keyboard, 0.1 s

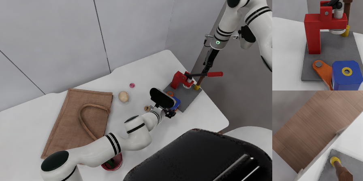R 330 578 473, 3 100 -1, -31 0 -95, 44. L 147 678 304, 44 72 54, 77 0 -64, 58. Camera 776, 0 86 51, 100 0 0

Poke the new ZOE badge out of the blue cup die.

R> d1 f8 w1 L> d4 f4 w3
